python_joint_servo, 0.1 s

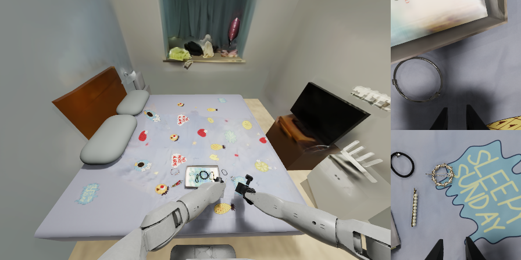R joints -24 -49 76 85 -104 12 -37, 486 -272 126, 57 -6 -82, -41 -89 -22, 19. L joints 28 3 -71 -48 82 44 -39, 456 -98 50, 4 -4 -100, -30 -95 3, 16. Torso joints -222. Base. Camera 155 62 1042, 71 0 -70, 0 -100 0
right.servo_j([-0.419, -0.851, 1.324, 1.481, -1.814, 0.204, -0.644])
right.gripper.move(0.019)
left.servo_j([0.495, 0.058, -1.244, -0.841, 1.428, 0.763, -0.684])
left.gripper.move(0.016)
torso.move(-0.222)
base.move(0.000, 0.000, 0.000)

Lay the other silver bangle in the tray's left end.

right.servo_j([-0.419, -0.851, 1.324, 1.482, -1.813, 0.204, -0.644])
right.gripper.move(0.020)
left.servo_j([0.508, 0.055, -1.245, -0.823, 1.425, 0.753, -0.676])
